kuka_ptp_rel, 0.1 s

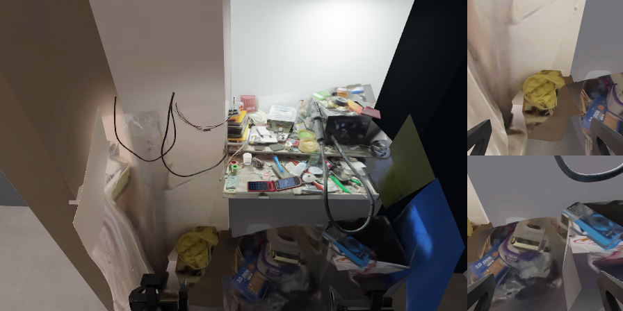R joints 31 -5 -2 125 -5 -27 0, 442 -239 -69, 92 2 -39, 2 -100 0, 89. L joints -30 3 2 -125 3 26 1, 451 241 -58, 93 -1 -36, -1 -100 0, 89. Torso joints -450. Base. Camera 153 60 574, 81 1 -58, 1 -100 0

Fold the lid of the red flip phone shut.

SET_base({forward 4.1, left -1.4, turn_left 0.00})
